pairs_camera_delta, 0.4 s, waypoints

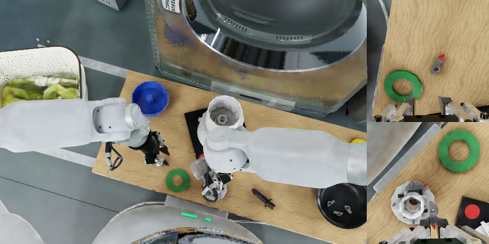R 91 154 1077, 0 32 95, -51 -82 28, 7. L -47 110 1092, 37 40 84, 1 -91 42, 31. Camera 1264, 0 -32 -95

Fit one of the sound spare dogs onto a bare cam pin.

R: grip=-7 | L: position x=-9 y=-3 z=+17 rotation rx=+9.4 ry=-8.1 rz=+22.9 grip=+1
